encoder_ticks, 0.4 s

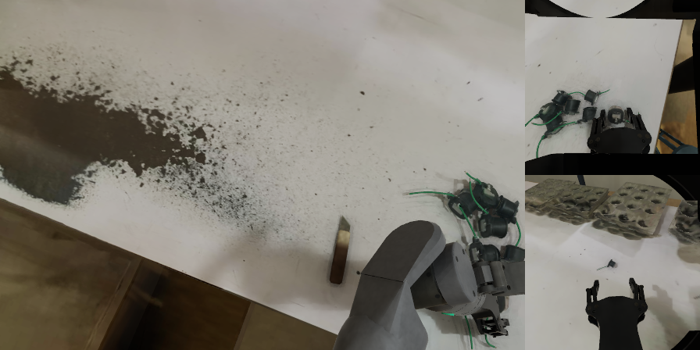R joints 3 45 32 -102 0 58 72, 465 -430 178, 73 33 -60, 39 -92 -3, 72. L joints 68 74 -47 -127 -37 29 -49, 260 239 27, 16 -57 -81, -92 -38 8, 51. Camera 113 508 758, 29 11 -95, 30 -95 -1
2080,2556,2415,891,2044,2707,2863,72,2827,2895,1518,602,1625,2377,1493,51

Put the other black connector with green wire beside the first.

2080,2556,2415,891,2044,2707,2863,72,2826,2870,1483,594,1637,2393,1450,52
